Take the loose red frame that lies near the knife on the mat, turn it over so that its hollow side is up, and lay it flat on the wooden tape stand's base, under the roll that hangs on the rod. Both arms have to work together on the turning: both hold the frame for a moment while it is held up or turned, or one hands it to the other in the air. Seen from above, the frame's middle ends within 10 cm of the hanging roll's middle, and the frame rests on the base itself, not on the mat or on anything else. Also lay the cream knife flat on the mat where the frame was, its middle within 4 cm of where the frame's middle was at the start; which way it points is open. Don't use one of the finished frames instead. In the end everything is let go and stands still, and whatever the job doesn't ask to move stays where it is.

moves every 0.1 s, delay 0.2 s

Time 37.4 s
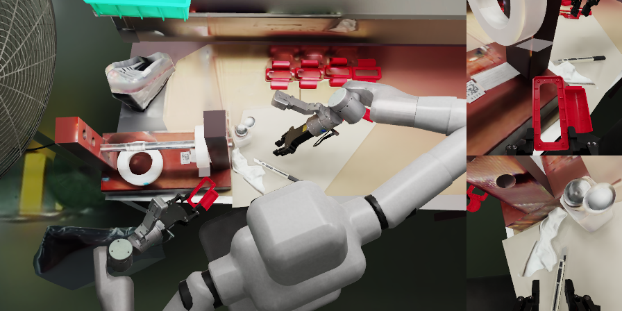C577 R525816328442578477525544586029e634734326 L463823292565546560573483434040e432769177

R503514495501500491500 L491499507498497506500
R504515493502500490500 L490498509497498507500
R504515493502500490500 L491496509498498506500
R502510493501499493500 L494496507499499504500
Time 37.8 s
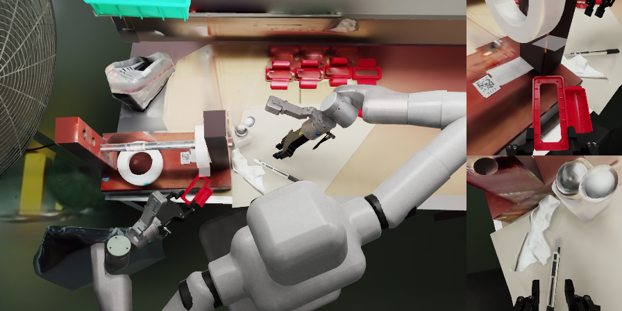C577 R526820327450584479531540586029e630732330 L459823294560552561576486437040e431768178

R502510493501500494500e492506509 L496497508499498504500
R503511494501501493500e493508509 L495497511499497504500
R503511490500500493500 L496496512500497504500
R503510491501500493500 L497496512500497504500
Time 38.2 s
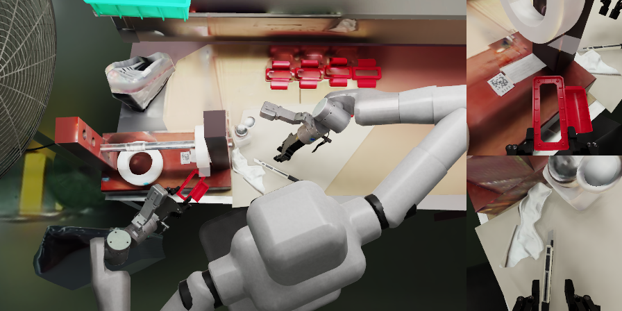C577 R527825325460590482536534587029e624731335 L456822298553558562580490441040e428767180

R503509493501500494500 L498497510499498503500
R502507494501500495500e492505507 L499497508499499503500e492495506
R503506495501500495500e494507506 L500498507500498502500
R502505493500500496500 L502498507500498502500
